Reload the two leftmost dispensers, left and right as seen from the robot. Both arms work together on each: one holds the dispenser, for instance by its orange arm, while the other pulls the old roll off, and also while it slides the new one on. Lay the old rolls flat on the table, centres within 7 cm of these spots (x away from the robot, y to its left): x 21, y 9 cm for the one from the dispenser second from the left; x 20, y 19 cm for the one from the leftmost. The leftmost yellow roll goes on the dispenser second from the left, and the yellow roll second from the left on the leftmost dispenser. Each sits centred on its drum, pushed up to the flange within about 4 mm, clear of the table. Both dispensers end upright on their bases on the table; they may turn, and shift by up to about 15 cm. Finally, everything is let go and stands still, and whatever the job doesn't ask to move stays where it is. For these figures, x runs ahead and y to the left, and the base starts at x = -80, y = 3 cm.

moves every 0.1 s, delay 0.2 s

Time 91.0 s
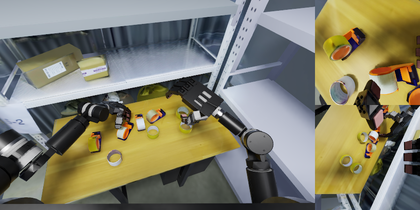C548 R528639369409542498500505600095e593651255 L433707389570566471540431440117e391630297 E500548

L493501495
L490500492500499500500
L492501494
L493501494500498500500
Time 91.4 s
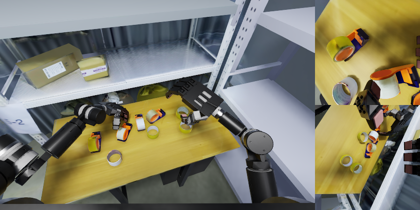C548 R528639369409542498500505600095e593651255 L429707387570566472541431441117e387632295 E500548

L491500491
L493501493
L494501493500499500500
L493500490500498500500
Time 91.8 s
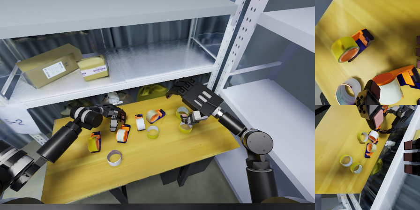C548 R528639369409542498500505600095e593651255 L426707384570566473542431441117e383635291 E500548

L494501492
L494501492
L493500489500498500500
L495501492
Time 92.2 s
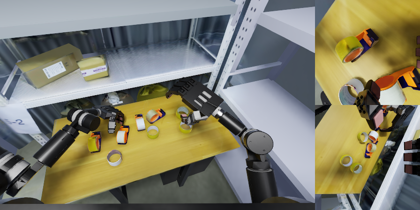C548 R528639369409542498500505600095e593651255 L424707381571566474543431442117e381637288 E500548

L497499500
L498497506
L498484507
L498472505
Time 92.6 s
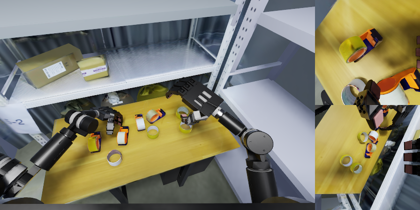C548 R528639369409542498500505600095e593651255 L422707379571566476544431443117e379639286 E500548

L499462504
L500456502
L500473502
L499493502
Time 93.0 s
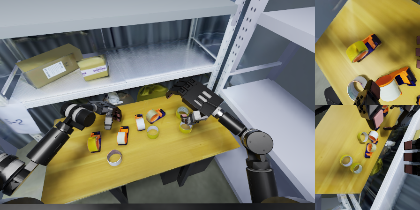C548 R528639369409542498500505600095e593651255 L422692381571566475544431443117e377636289 E500548

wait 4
B497503496
B496507492
B494512489
B492516486
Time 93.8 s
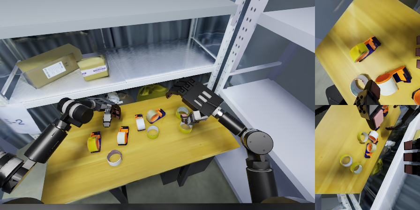C548 R528639369409542498500505600095e593651254 L422690381571566476544431443117e376635290 E500548

B491518485
B491519484
B491520483
B491520483
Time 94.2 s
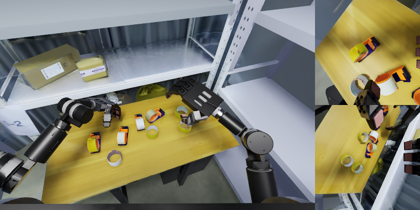C549 R531643368409542499501505600095e594655253 L425694382571566475543431442117e379639292 E500548

B490520482
B490520482
B490520483
B490520482
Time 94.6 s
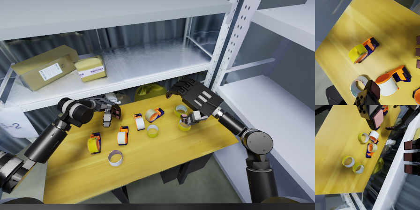C548 R534639366409542499501505600095e597651252 L427690380571566475544431442117e381636289 E500548

B490520483
B490520482
B490520482
B490520482
